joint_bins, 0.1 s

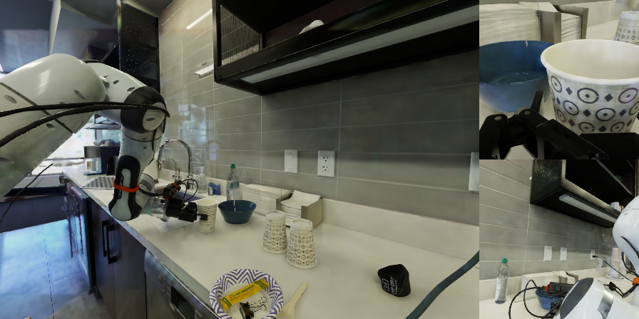R joints -4 41 45 -122 -108 78 -31, 591 147 65, 68 -71 -17, -72 -69 0, 83. Camera 118 -462 346, 73 68 -8, 68 -73 0

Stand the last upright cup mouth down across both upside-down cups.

128 128 128 128 128 128 128 255
